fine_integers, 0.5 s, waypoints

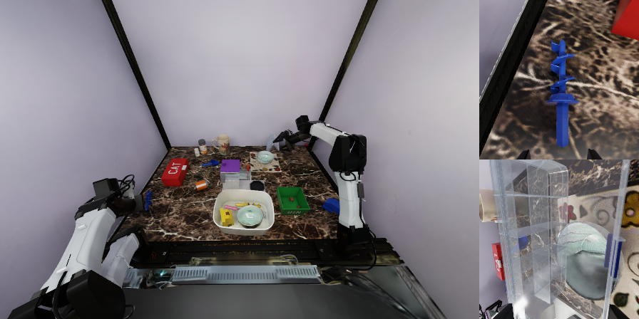R 530 -232 160, 29 72 -63, -11 -63 -77, 66. L 173 479 81, 55 20 -81, 33 -94 -1, 42. Camera -170 14 643, 76 -1 -65, -1 -100 0
52960,-23165,15967,-22545,2774,-2773,6637,17277,47857,8067,-28451,-4835,-9260,4188

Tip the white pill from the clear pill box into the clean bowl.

47116,-29668,17296,-25026,3772,-3105,6087,17278,47858,8068,-28452,-4829,-9291,4164
